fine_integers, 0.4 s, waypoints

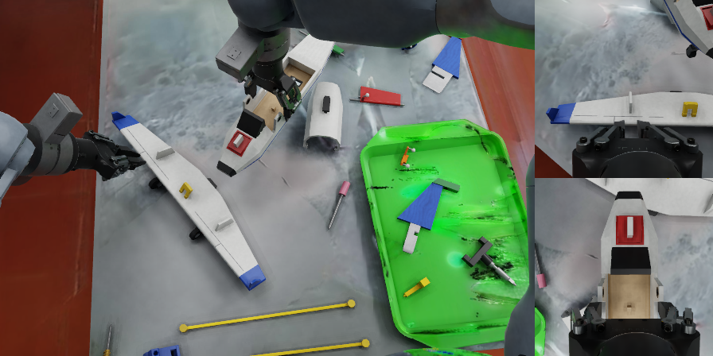R 561 -150 119, -2 -4 -100, 84 55 -4, 72. L 580 107 76, 16 -53 -84, -95 -30 1, 18. Camera 113 41 900, 38 -16 -91, -38 -92 0
56118,-15048,11924,14903,27580,-736,7202,58008,10749,7641,21936,-16020,6444,1786

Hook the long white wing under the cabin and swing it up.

56119,-15044,11927,14901,27601,-714,3112,59313,6198,4271,21887,-15995,6502,1850
